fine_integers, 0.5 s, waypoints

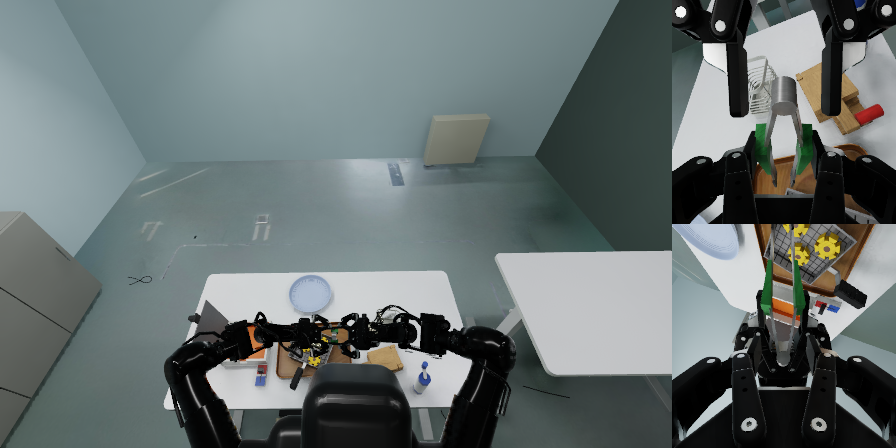R 367 15 253, 24 76 -60, -93 0 -37, 48. L 388 22 203, 22 -78 -58, -93 2 -37, 44. Camera -54 -2 1239, 69 1 -72, 0 -100 -2
36702,1528,25265,-17226,14532,4302,4812,38787,2239,20256,15857,-19421,11821,4447

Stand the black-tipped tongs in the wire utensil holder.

37071,2780,24357,-17194,14541,4340,4507,38786,2226,20250,15853,-19429,11814,3282
